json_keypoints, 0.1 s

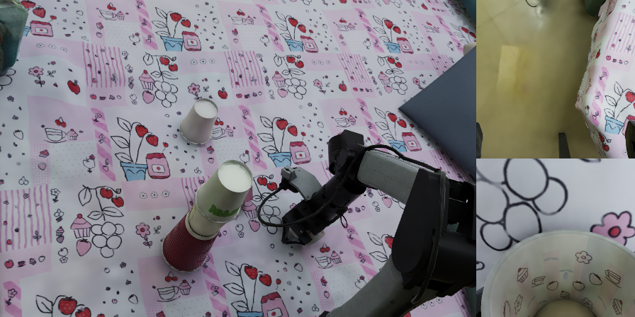R 222 -391 23, 1 5 -100, 17 -98 -5, 89. L 269 277 322, 46 1 -89, 3 -100 0, 98. Camera 76 199 846, 32 -53 -79, -50 -80 33
{"right": {"points": [221.8, -397.1, 143.2, 213.2, -337.0, 26.2, 231.6, -444.4, 20.6]}, "left": {"points": [213.3, 276.2, 428.1, 270.6, 218.3, 322.0, 267.2, 336.4, 321.5]}}

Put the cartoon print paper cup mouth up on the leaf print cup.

{"right": {"points": [235.4, -398.3, 144.6, 214.1, -346.1, 25.2, 230.6, -455.2, 25.5]}, "left": {"points": [213.3, 276.2, 428.2, 270.6, 218.3, 322.1, 267.3, 336.4, 321.7]}}
